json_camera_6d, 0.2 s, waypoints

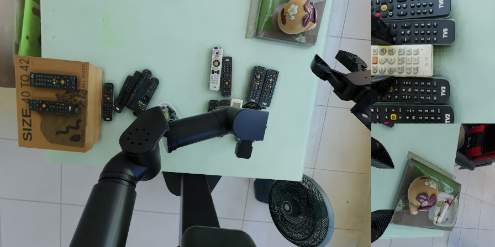R 429 -201 534, -12 -78 61, 99 -16 -2, 65. L 212 -32 764, 0 -13 99, -99 -14 -2, 49. Camera 788, 0 13 -99
{"right": {"position": [0.429, -0.201, 0.534], "rotation": [-0.115, -0.600, -0.792, 0.986, -0.163, -0.019], "gripper": 0.065}, "left": {"position": [0.212, -0.032, 0.764], "rotation": [-0.142, 0.981, 0.132, -0.990, -0.141, -0.017], "gripper": 0.049}}

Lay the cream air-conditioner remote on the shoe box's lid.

{"right": {"position": [0.429, -0.201, 0.534], "rotation": [-0.115, -0.601, -0.791, 0.986, -0.163, -0.019], "gripper": 0.066}, "left": {"position": [0.211, -0.029, 0.744], "rotation": [-0.142, 0.981, 0.132, -0.990, -0.141, -0.018], "gripper": 0.005}}
